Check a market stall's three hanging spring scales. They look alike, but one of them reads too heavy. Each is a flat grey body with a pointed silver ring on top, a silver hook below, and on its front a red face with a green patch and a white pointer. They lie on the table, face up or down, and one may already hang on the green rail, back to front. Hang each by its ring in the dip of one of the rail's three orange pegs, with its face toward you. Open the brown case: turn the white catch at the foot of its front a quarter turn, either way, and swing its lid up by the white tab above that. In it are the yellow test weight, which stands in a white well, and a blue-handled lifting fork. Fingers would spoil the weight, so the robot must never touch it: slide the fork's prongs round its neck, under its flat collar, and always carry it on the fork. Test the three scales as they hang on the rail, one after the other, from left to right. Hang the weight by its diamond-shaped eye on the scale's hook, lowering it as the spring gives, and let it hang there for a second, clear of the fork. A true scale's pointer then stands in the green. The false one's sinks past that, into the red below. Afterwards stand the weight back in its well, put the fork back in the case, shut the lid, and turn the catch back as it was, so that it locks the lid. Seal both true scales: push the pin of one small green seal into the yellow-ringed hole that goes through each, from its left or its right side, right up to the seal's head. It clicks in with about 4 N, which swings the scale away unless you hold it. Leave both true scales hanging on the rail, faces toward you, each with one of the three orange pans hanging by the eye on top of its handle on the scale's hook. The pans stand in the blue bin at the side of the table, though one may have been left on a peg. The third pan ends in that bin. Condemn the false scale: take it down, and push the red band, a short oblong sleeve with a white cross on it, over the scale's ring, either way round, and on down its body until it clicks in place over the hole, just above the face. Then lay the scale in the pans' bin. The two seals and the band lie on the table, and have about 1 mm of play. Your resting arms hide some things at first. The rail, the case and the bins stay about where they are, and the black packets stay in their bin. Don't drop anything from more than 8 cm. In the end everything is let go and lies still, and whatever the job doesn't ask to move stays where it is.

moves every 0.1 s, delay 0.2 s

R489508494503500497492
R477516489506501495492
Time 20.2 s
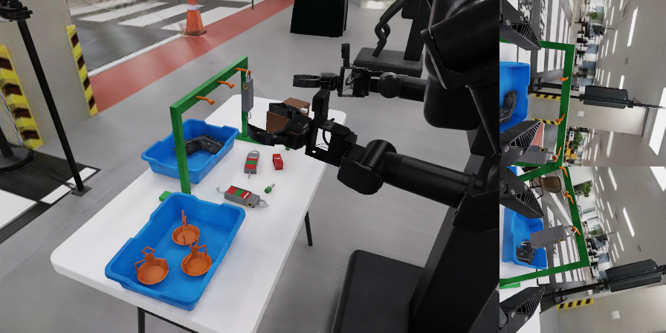C535 R530612546401502513513523596105e673603510 L498605463415491553553487584105e624604383

R471517484506500494485e481507523
R471518484506500494488e481506528
R473516484506499494484
R477515485504499495489
R482510490504500497493e484503514
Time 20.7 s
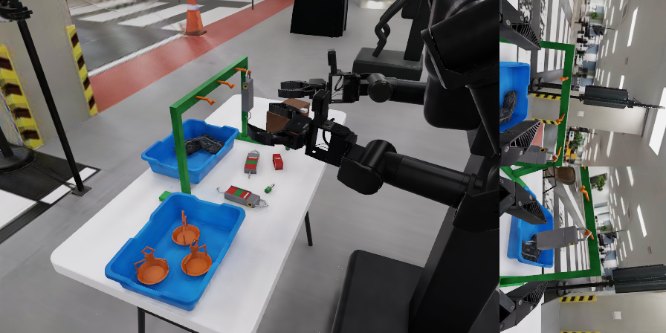C535 R518621540402512516517510598087e666606517 L498605463415491553553487584105e624604383

R490506494e491500517
R491504494502499498491
R490505495502500498492
R490505495502500498493
R493505495502500498500e492500509
